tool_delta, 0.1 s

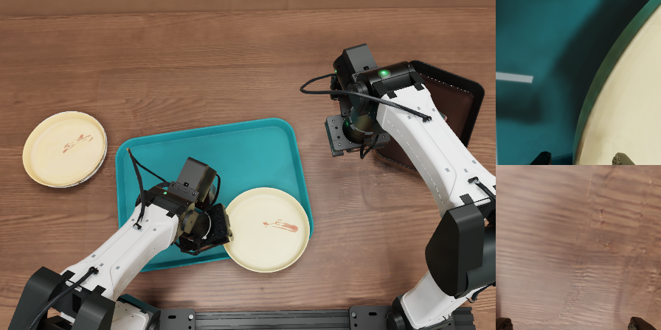R 189 769 310, 0 100 4, 99 0 17, 50. L -56 861 143, 42 91 -7, 88 -39 27, 28. Camera 900, -1 94 33, 100 1 0

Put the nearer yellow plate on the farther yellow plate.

R500500500500500500499 L500500499500501500472
